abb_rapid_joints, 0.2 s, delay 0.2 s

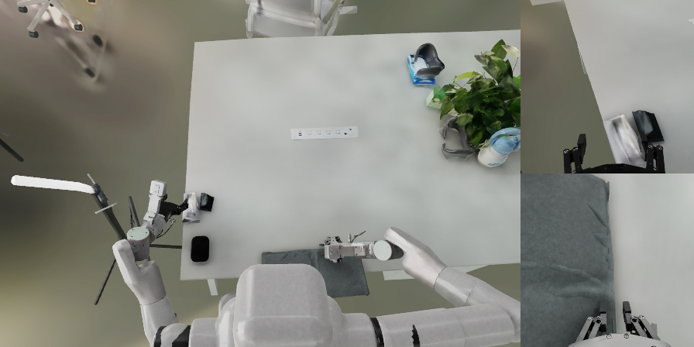R joints 30 81 -71 -114 17 -2 27, 293 -196 30, 22 63 -75, 96 1 28, 22. L joints 3 16 -23 -116 16 56 -54, 465 333 122, 78 -22 -59, -27 -96 -1, 70. Camera 3 47 1225, 45 -2 -89, -4 -100 0
T_ROB_R: MoveAbsJ [29.5,80.8,-71.1,-113.6,17.2,-2.4,27.4], vmax, fine, tool0;
T_ROB_R: g_MoveTo 21.9;
T_ROB_L: MoveAbsJ [2.9,15.6,-23.4,-115.6,15.5,55.8,-54.2], vmax, fine, tool0;
T_ROB_L: g_MoveTo 70.0;

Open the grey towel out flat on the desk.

T_ROB_R: MoveAbsJ [29.2,80.7,-71.6,-113.7,16.7,-1.4,27.7], vmax, fine, tool0;
T_ROB_R: g_MoveTo 0.0;
